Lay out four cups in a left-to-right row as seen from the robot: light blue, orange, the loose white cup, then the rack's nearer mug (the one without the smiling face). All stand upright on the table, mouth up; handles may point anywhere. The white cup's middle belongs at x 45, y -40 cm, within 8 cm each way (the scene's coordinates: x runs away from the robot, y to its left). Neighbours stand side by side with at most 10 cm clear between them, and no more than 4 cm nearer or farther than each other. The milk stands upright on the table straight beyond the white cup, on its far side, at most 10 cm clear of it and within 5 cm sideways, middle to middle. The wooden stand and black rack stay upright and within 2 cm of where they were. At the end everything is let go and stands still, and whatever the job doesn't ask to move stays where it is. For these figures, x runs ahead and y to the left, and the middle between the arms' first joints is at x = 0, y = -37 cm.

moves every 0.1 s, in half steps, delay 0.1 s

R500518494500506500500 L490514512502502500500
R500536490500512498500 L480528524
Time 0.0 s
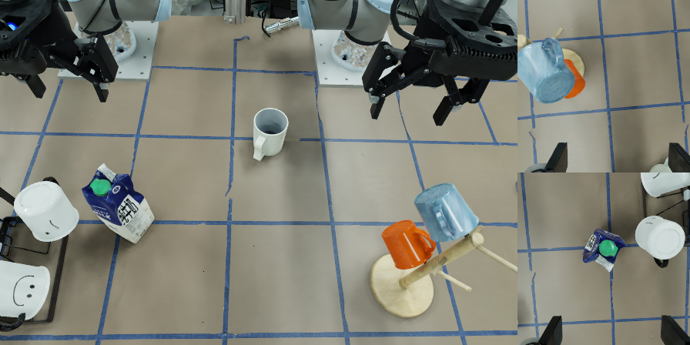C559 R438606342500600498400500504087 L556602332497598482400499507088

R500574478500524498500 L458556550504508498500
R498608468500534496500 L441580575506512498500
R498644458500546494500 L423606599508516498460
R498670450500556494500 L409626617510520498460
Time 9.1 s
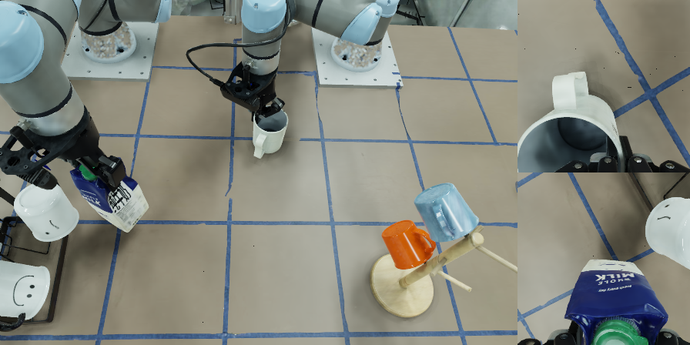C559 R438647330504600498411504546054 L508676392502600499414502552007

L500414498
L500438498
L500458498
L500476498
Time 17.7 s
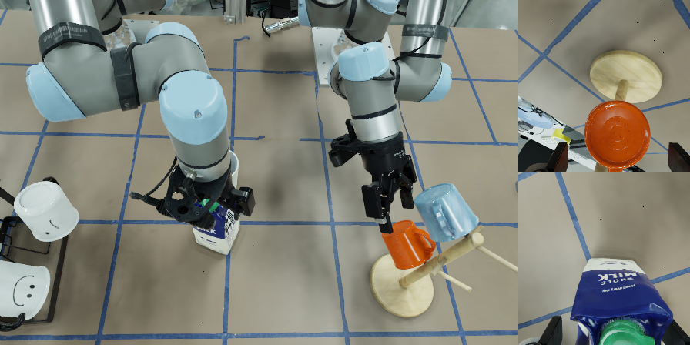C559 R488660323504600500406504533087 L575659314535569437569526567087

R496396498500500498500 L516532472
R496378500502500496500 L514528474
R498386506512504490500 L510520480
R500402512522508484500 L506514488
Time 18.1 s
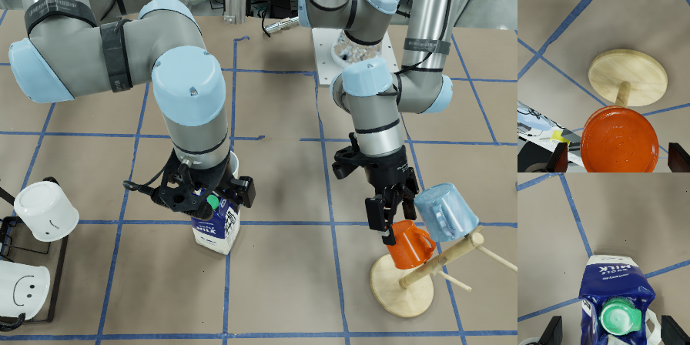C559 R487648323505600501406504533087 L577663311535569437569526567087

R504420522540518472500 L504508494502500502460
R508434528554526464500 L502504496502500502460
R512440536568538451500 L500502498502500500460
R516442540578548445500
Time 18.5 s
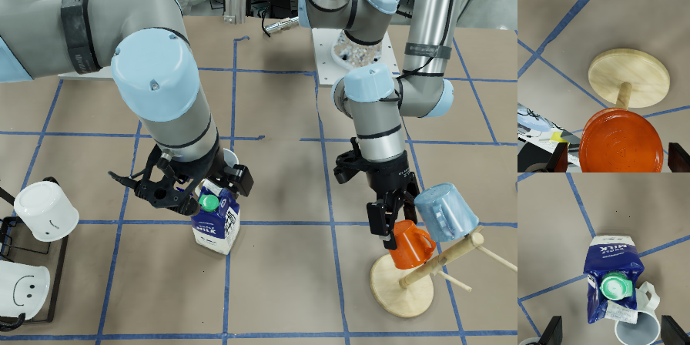C559 R488639326517597517409509541087 L578664310535570437569526567074

R518440542581556439500 L498500500500500500460
R518438542583562435500 L498500500500500500460
R518438540581566435500 L492492510500500500460
R518438536577570437500 L484484520500500500460
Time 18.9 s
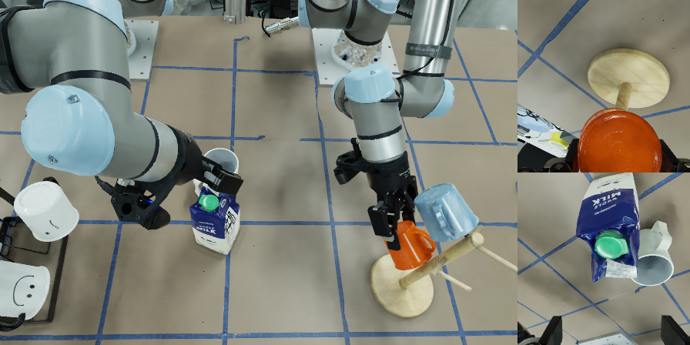C559 R490632332547579541424512564087 L578664310535570438569526567067

R514446532570566443500 L476474532
R512450526562560451500 L470468540
R508458520548548462500 L458456554
R506466514536538472500 L451444566
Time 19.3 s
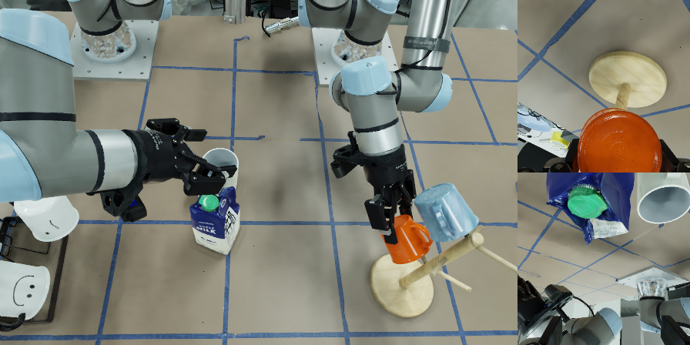C559 R492627336573552544446504584087 L575661314535570438569526567067

R504476508522526482500 L451444566
R502484504512516490500 L453448562
R500490502506508494500 L466464546
R500494500 L476476530
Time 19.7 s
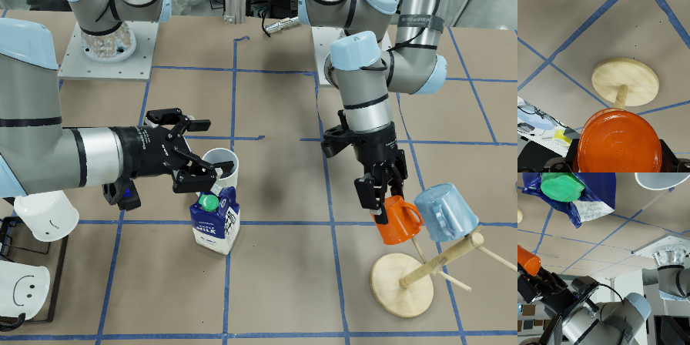C559 R493624337581543540456500590087 L570654321535570438569526567067

R500494500 L486488518
R500496500 L492494510
R498496500 L496496506
R498496500 L496498504
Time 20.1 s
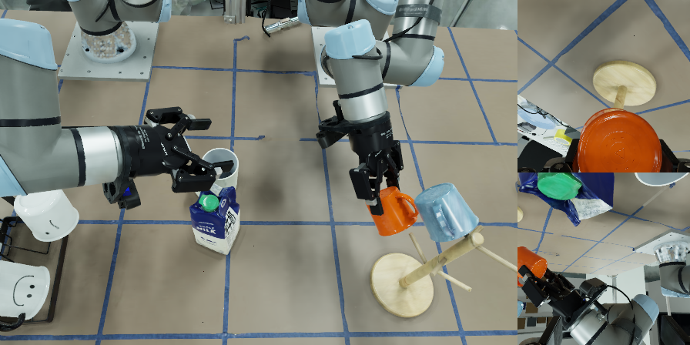C559 R493624338581542540456500590087 L568653323535570438569526567067

R498496500 L498498504
R498496498 L498500504
R500496498 L492496520498510504490
R500496498 L484490534494520506490
L462482550490542510490
L443476563484560512490
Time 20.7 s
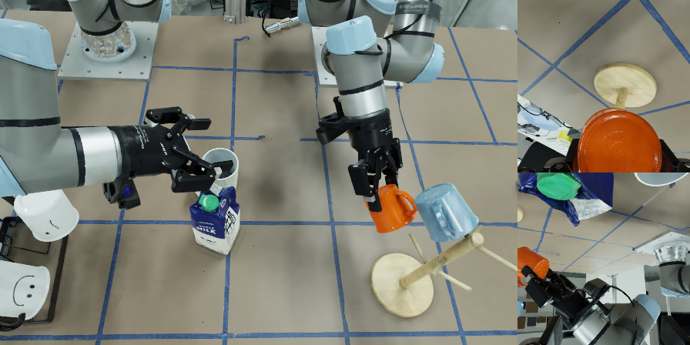C559 R493624338582542540456499590087 L567652325530570435572528563067

L409472559478582512490
L380468549472598510490
L360466539464608504490
L348464533456614498490
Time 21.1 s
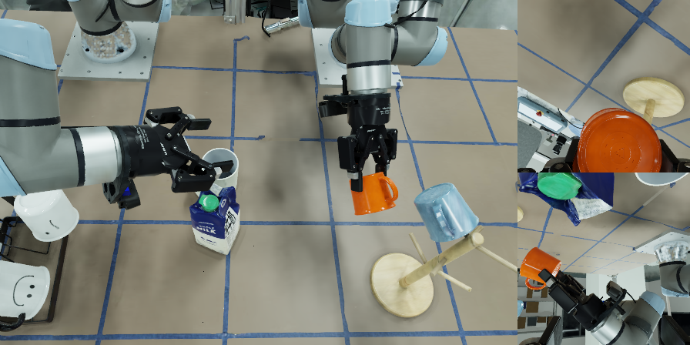C559 R493624337582542540456500590087 L556649331502564423587536532067

L346464529448614492490
L346464529444614488490
L348460531440614483490
L352458535440612481490
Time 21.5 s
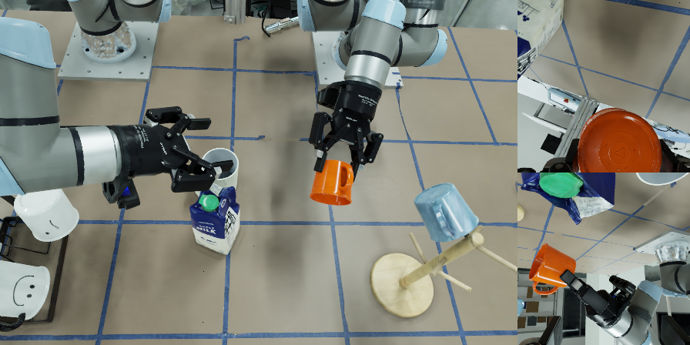C559 R493624337582542540456500590087 L537645334465548420592535480067

L356450539442612477490
L358442543444612474490
L370434545450604476490
L382430545458598478490
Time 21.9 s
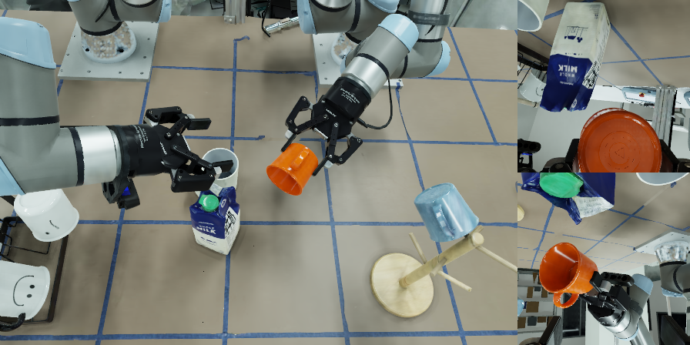C559 R493624337582542540456500590087 L520640338434536434574516434067

L406432541470580484490
L424438537478564488490
L448454528486542492490
L468468518492526496490
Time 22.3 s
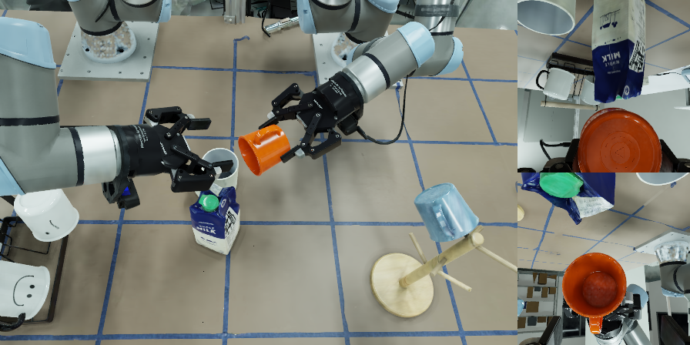C559 R493624337582542540456500590087 L509632343418534454549502413067

L482482512496514498490
L490490506498508500490
L494494504
L496496504
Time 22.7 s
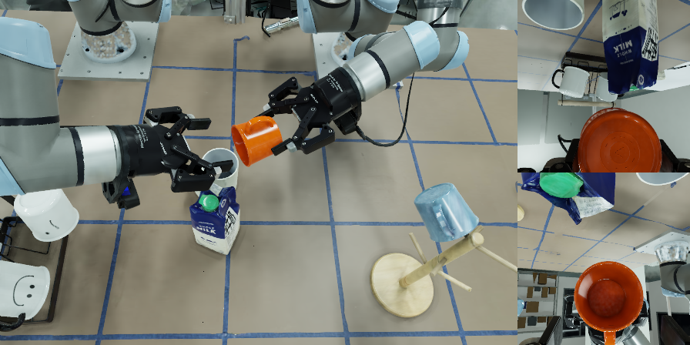C559 R493624337582542540456500590087 L507630344416534459544500410067

L496496502
L498498502
hold
R516510510
R534520518
R550526526
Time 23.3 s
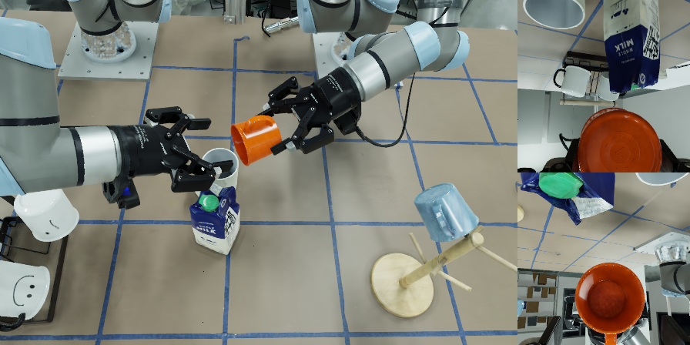C559 R493625338582542540456500590087 L507630344415534459544500410067

R560530529
R558526527
R552524526
R546520522
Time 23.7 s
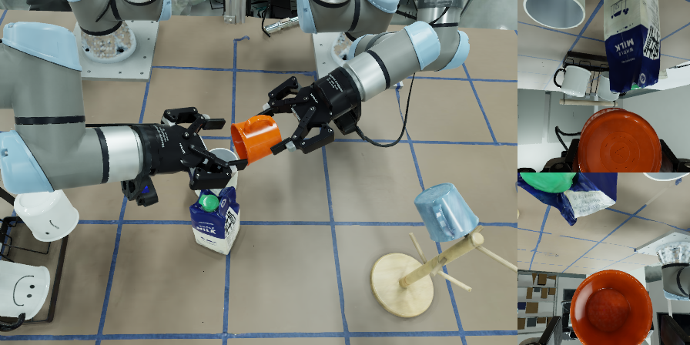C559 R500628341582542540456500590087 L507630344415534459544500410067

R540518520
R530512514
R520508510
R512504506500500500460
